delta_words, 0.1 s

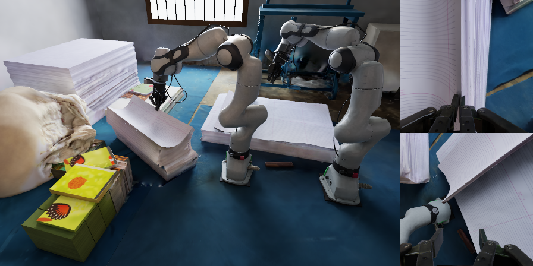R 444 547 1412, -38 85 -38, 59 53 60, 56. L -265 668 1275, -15 98 -15, 70 21 69, 6. Camera 938, 0 56 83, 100 1 0

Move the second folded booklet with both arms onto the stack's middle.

R tipaway 0 close 1 L right 2 up 29 away 2 tipaway 6 tipright 6 close 6
